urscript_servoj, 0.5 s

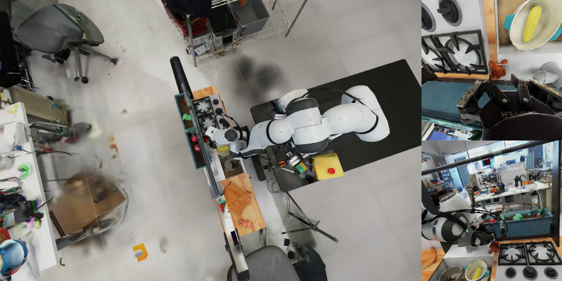R joints 1 62 -11 -99 15 182 -16, 686 -151 175, 34 -19 -92, 6 98 -18, 57. Camera 721 45 1360, -4 -15 -99, -96 27 0
servoj([0.0249, 1.0823, -0.1968, -1.7270, 0.2583, 3.1690, -0.2773])
rq_move(93)

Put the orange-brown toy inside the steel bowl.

servoj([0.0040, 1.2056, -0.1940, -1.5753, 0.2589, 3.1590, -0.2661])
